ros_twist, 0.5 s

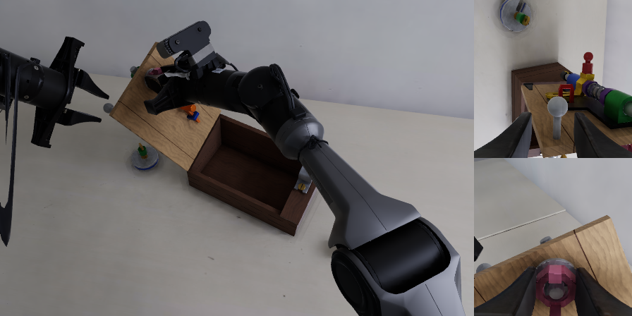R 451 159 285, 39 86 -32, 89 -44 -11, 28. L 380 250 270, 48 -36 -80, 82 -15 56, 33. Camera 9 -63 697, 59 12 -80, 20 -98 0

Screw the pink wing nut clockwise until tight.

right_twist: {linear: {x: -0.002, y: 0.005, z: 0.001}, angular: {x: 0.23, y: 0.42, z: -0.17}}
right_gripper: {position: 0.000}
left_twist: {linear: {x: 0.000, y: 0.000, z: 0.000}, angular: {x: 0.00, y: 0.00, z: 0.00}}
left_gripper: {position: 0.034}
